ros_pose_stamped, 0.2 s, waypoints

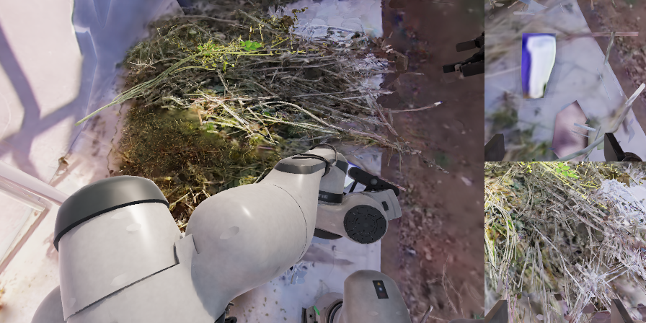R 688 -382 422, 34 67 -66, 89 -46 0, 89. L 335 -215 171, 42 -19 -88, -40 -92 1, 89. Camera 70 -1 923, 41 19 -89, 21 -97 -11
right_pose: {position: {x: 0.6876, y: -0.3819, z: 0.4218}, orientation: {x: -0.778, y: -0.476, z: -0.351, w: 0.214}}
right_gripper: {position: 0.0892}
left_pose: {position: {x: 0.3347, y: -0.2152, z: 0.1707}, orientation: {x: 0.951, y: -0.196, z: 0.234, w: 0.054}}
left_gripper: {position: 0.0886}

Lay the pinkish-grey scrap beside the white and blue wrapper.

left_pose: {position: {x: 0.3358, y: -0.2130, z: 0.1807}, orientation: {x: 0.950, y: -0.196, z: 0.237, w: 0.050}}
left_gripper: {position: 0.0892}
